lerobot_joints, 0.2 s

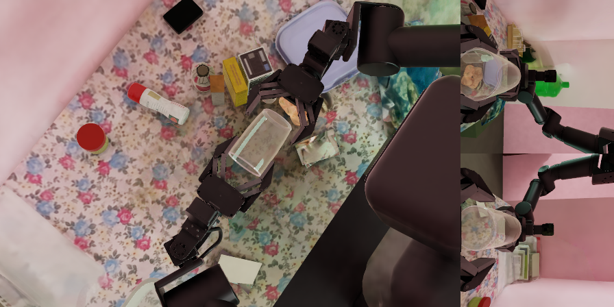R joints 4 -35 32 -92 -28 -21 62, 292 -45 203, 0 100 0, 100 0 1, 90. L joints 8 24 -25 -94 18 -16 -65, 290 3 199, 1 -100 1, -100 -1 -1, 70. Camera 205 189 1199, 12 -16 -98, -81 -59 0
{"right_j1.pos": 3.5, "right_j2.pos": -35.4, "right_j3.pos": 31.6, "right_j4.pos": -91.7, "right_j5.pos": -28.3, "right_j6.pos": -20.9, "right_j7.pos": 62.1, "right_grip.pos": 84, "left_j1.pos": 7.7, "left_j2.pos": 24.4, "left_j3.pos": -24.6, "left_j4.pos": -93.5, "left_j5.pos": 18.1, "left_j6.pos": -15.9, "left_j7.pos": -64.5, "left_grip.pos": 66}

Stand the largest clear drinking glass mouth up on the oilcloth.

{"right_j1.pos": 3.6, "right_j2.pos": -35.6, "right_j3.pos": 31.6, "right_j4.pos": -92.0, "right_j5.pos": -28.3, "right_j6.pos": -20.4, "right_j7.pos": 62.0, "right_grip.pos": 85, "left_j1.pos": 7.7, "left_j2.pos": 24.4, "left_j3.pos": -24.6, "left_j4.pos": -93.5, "left_j5.pos": 18.1, "left_j6.pos": -15.9, "left_j7.pos": -64.5, "left_grip.pos": 53}
